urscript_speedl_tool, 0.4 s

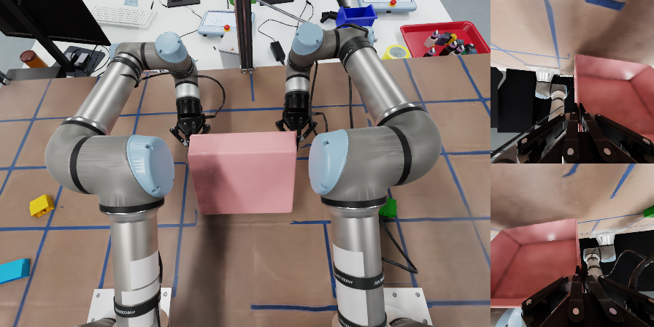R 118 622 331, -10 21 -97, 99 -8 -12, 5. L -197 622 326, 13 20 -97, 99 8 14, 5. Camera 802, -5 91 41, 100 5 0

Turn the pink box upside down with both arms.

speedl(in_tool([0.018, 0.003, 0.003, -0.01, -0.12, 0.01]), a=5) # right
rq_move(255) # right
speedl(in_tool([0.018, 0.005, 0.007, 0.02, -0.12, -0.01]), a=5) # left
rq_move(255) # left
